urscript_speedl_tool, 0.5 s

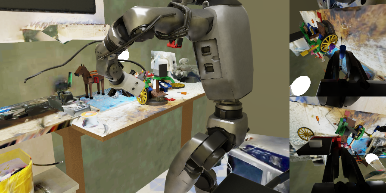R 110 60 983, -15 99 -3, -59 -12 -80, 5. L -52 228 790, 33 67 66, -51 72 -48, 12. Camera 302, 0 29 96, 100 0 0

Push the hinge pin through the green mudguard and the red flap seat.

speedl(in_tool([-0.028, 0.051, 0.021, 0.00, 0.03, 0.08]), a=5) # right
rq_move(255) # right
speedl(in_tool([0.017, -0.017, 0.000, 0.19, 0.03, -0.02]), a=5) # left
rq_move(255) # left
